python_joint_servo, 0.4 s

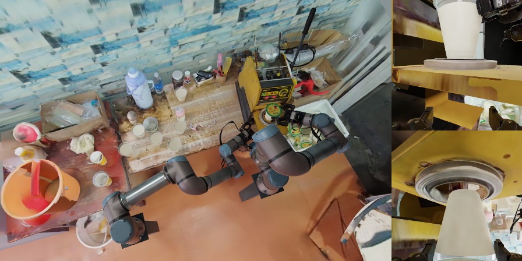R joints 9 -103 124 -56 -40 -151, 362 -579 267, 67 65 -36, -69 72 1, 81. L joints 11 -10 44 -210 -83 180, 350 -519 112, 30 -95 -8, -95 -30 0, 78. Camera -83 74 1511, 36 -12 -93, -32 -95 0
right.servo_j([0.161, -1.797, 2.167, -0.974, -0.704, -2.641])
right.gripper.move(0.081)
left.servo_j([0.186, -0.181, 0.765, -3.657, -1.449, 3.147])
left.gripper.move(0.078)

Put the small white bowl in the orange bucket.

right.servo_j([0.043, -1.807, 2.020, -0.918, -0.793, -2.582])
right.gripper.move(0.062)
left.servo_j([0.159, -0.736, 1.543, -3.596, -1.425, 3.102])
